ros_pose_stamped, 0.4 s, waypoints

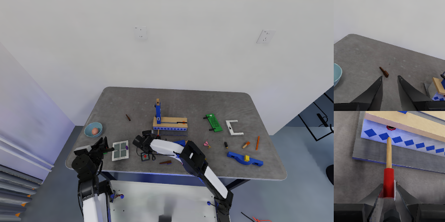R 341 71 47, 70 -22 -68, 3 -95 33, 12. L 221 334 237, 98 6 -18, 11 -95 28, 19. Camera -105 -5 890, 64 3 -77, 5 -100 1
right_pose: {position: {x: 0.3410, y: 0.0712, z: 0.0469}, orientation: {x: 0.915, y: 0.074, z: 0.369, w: 0.148}}
right_gripper: {position: 0.0125}
left_pose: {position: {x: 0.2209, y: 0.3344, z: 0.2372}, orientation: {x: 0.756, y: 0.136, z: 0.636, w: 0.073}}
left_gripper: {position: 0.0187}

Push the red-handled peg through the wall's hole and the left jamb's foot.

right_pose: {position: {x: 0.3467, y: 0.0710, z: 0.0553}, orientation: {x: 0.912, y: 0.073, z: 0.372, w: 0.158}}
right_gripper: {position: 0.0000}
left_pose: {position: {x: 0.2209, y: 0.3346, z: 0.2378}, orientation: {x: 0.755, y: 0.136, z: 0.637, w: 0.073}}
left_gripper: {position: 0.0193}
